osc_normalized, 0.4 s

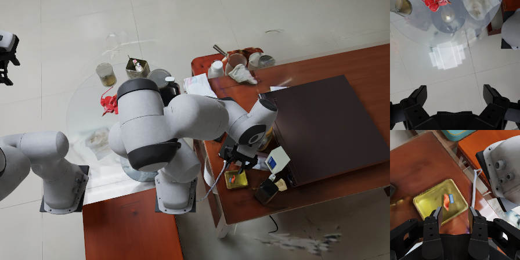R 7 -478 136, -35 26 -90, 39 91 11, 40. L 292 359 370, 0 2 -100, -100 1 0, 85. Camera -391 -327 1260, 45 1 -89, 0 -100 0

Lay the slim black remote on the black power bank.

[0.331, 0.057, 0.063, -0.116, -0.030, -0.058, 0.05, 0.000, 0.000, 0.000, 0.000, 0.000, 0.000, -1.00]
